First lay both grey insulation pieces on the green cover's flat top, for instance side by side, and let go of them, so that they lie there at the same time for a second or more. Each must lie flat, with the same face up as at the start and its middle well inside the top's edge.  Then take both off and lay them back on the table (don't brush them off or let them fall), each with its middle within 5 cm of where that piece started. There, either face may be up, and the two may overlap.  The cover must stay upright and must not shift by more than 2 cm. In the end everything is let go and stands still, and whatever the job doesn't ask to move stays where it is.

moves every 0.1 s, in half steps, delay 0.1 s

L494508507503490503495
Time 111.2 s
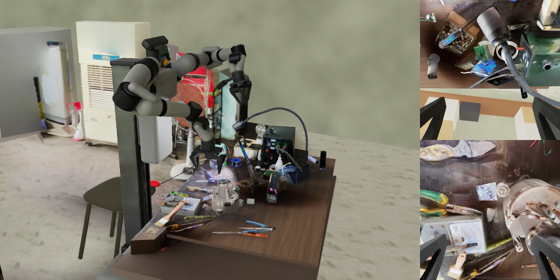C520 R494672627501600500594499466089e425585593 L536620702525596488537502593089e493582787

R500500504 L486514514506482504495
R500500504 L469530526509468512492
R500500504 L458542535506456517492e439410508
R500500504 L457548544503450520492e428406501
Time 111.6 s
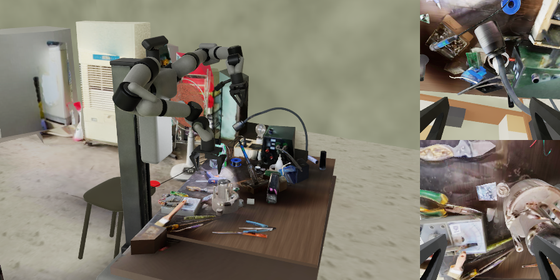C520 R494672627501600500594499466089e425585593 L533624705519598495519501598080e488576788

R500500504 L464538547504448516492
L473528542500448513492
L469534537497448514492
L472540538495448515492
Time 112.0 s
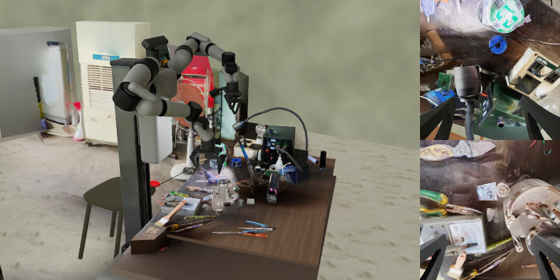C520 R494672627501600500594499466089e425585593 L524635715504600501481500598068e476563789

L474542538493448515492
L474544538491446516492
L472548538489446517492
L475550537487446516492
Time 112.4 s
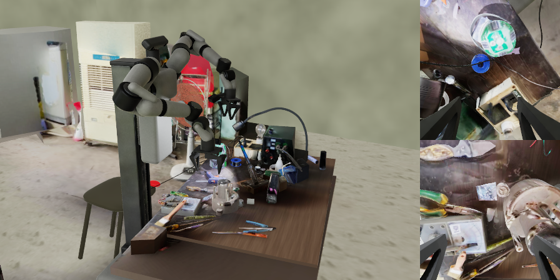C520 R494672627501600500594499466089e425585593 L518645723492600495446500584055e468560789

L477554536485446516492
L477560536483446517492
L487560539484444515494e478508504
L489562538481444513500e482514504
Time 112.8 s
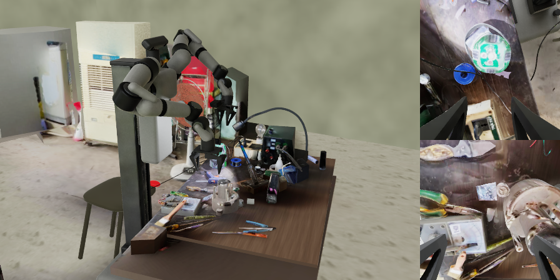C520 R494672627501600500594499466089e425585593 L512657729484597479418499558044e463558789

L500554528481446505500
L504550522479448501500
L490560529479446506500
L489564532478444504500
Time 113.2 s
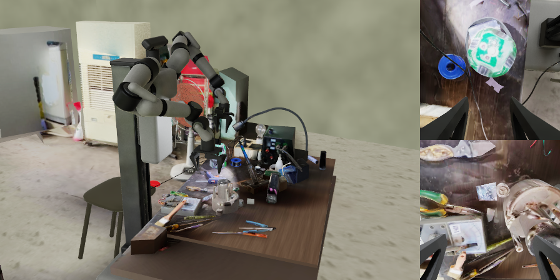C520 R495672627501600500594499466089e425585593 L511669735491591460403500522042e462561790

L491562527477444502500
L491564522477448500500
L492566520478448498500
L491568510480452497500
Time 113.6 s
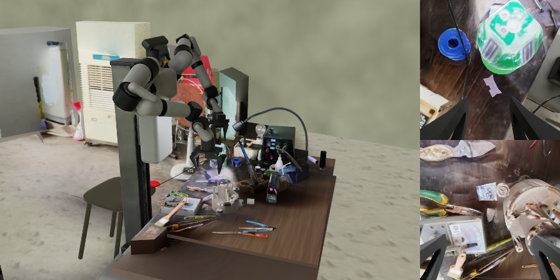C520 R495672627501600500594499466089e425585593 L510681741511583446402501483042e466565790

L489572506482456498500
L492566495489472498500
L489560489494488500500
L496532489
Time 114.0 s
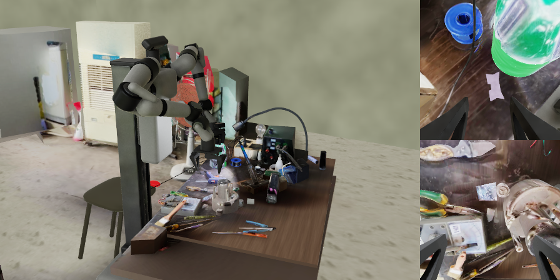C520 R495672627501600500594499466089e425585593 L509694742527577443409500459042e475576791

L500512496
L506498500
L507496502
L507498502
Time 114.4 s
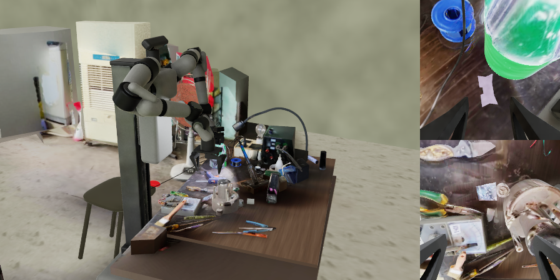C520 R495672627501600500594499466089e425585593 L508698740526577441409499458042e478580791

L507498502
L504498500
hold
hold
hold
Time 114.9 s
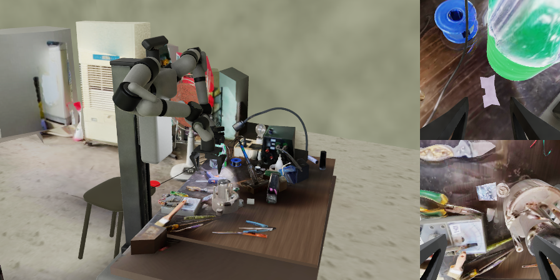C520 R495672627501600500594499466089e425585593 L509697740527577441409499458042e478580791

L501510497
L504520492
L501528491
L497528486
L498522494
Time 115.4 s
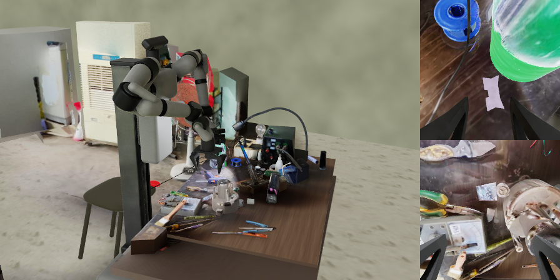C520 R495672627501600500594499466089e425585593 L510701740527577442409500458042e480583790

L499514496
L499510498
L497508499
L497506497
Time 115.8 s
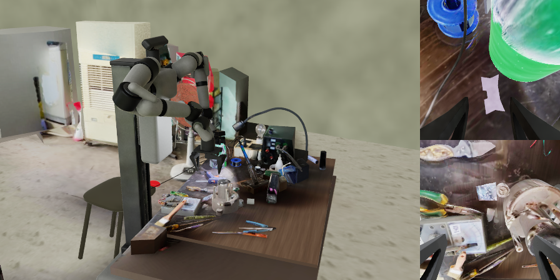C520 R495672627501600500594499466089e425585593 L510703740527577442409500458042e481586790

L497502497
hold
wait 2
L497502499500500500495
L497502499500500500495
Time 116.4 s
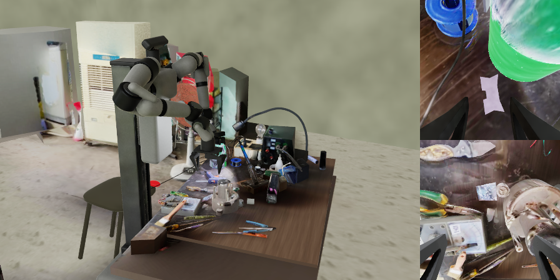C520 R495672627501600500594499466089e425585593 L509704740527577442410500457041e481586790

L499502498500500500492
L499500498500500500492
L500500500500500500492
L500500500500500500492
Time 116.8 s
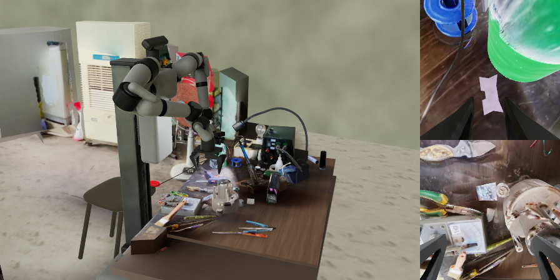C520 R495672627501600500594499466089e425585593 L509704739527577442410500457030e481586790

L500500500500500500492
L500500500500500500492
L500500500500500500492
L500500500500500500492
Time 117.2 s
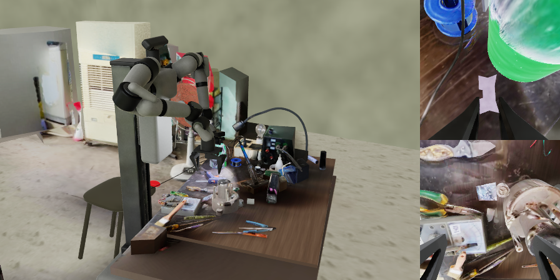C520 R495672627501600500594499466089e425585593 L509704739527577442410500457019e481586790

L500500500500500500493
L500500500500500500495
L503482507500502500506
L504464516
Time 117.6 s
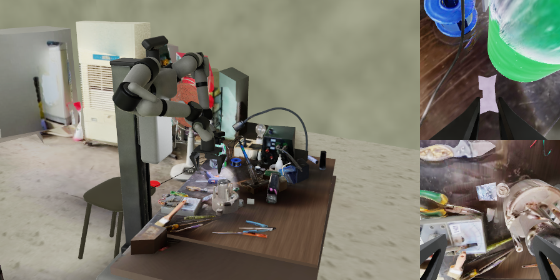C520 R495672627501600500594499466089e425585593 L509704740527577442410500457019e481585790

L509440524497512499500
L514428527496518500500
L515412518497524499500
L517400500499530498500
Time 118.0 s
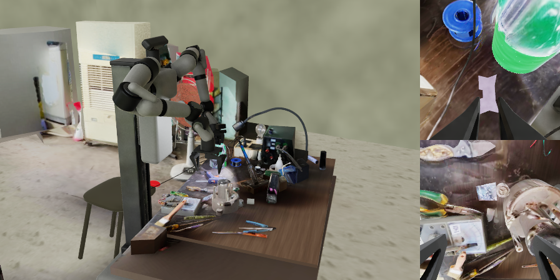C520 R495672627501600500594499466089e425585593 L511693744521576439406499465019e475576791

L513396467501532497500
L505402451504528499500
L491412431502530499500
L490420427501530497500
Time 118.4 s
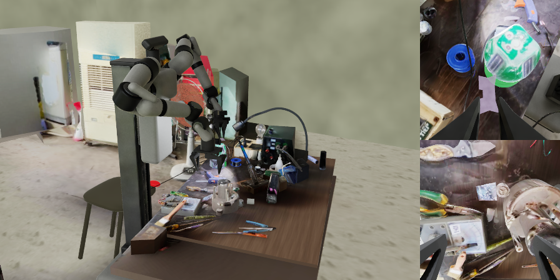C520 R495672627501600500594499466089e425585593 L512674737508576436401499486019e465564790

L487444437502526499500
L489464447502522499500
L493500469502514499500
L495522481500508500500
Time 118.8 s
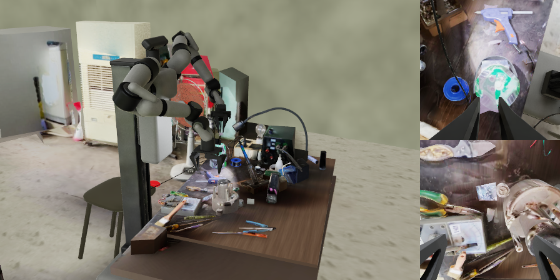C520 R495672627501600500594499466089e425585593 L510664726499577436400500502019e461561789

L496522491
L496512501
L499504503
L500502504
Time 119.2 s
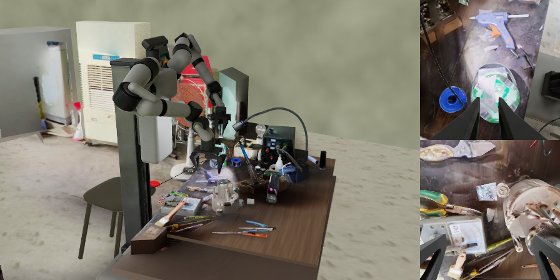C520 R495672627501600500594499466089e425585593 L510666722497576435400500505019e464563790

L500502504
L500502504
L500502504
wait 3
L501520502
L501540502
L497546499
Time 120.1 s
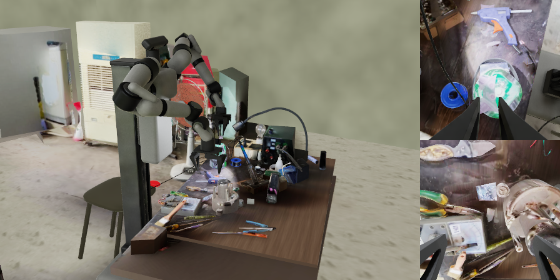C520 R495672627501600500594499466089e425585593 L510669724498577437400501504019e465563790

L495540491496500501500
L497520493
L495506493
L497498493
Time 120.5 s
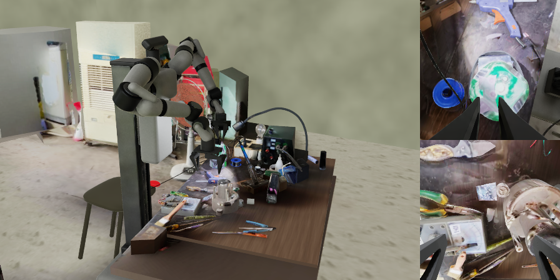C520 R495672627501600500594499466089e425585593 L510676724498577436400500503019e470568790

L500498494
L498498494
L498498494
L499498496
hold
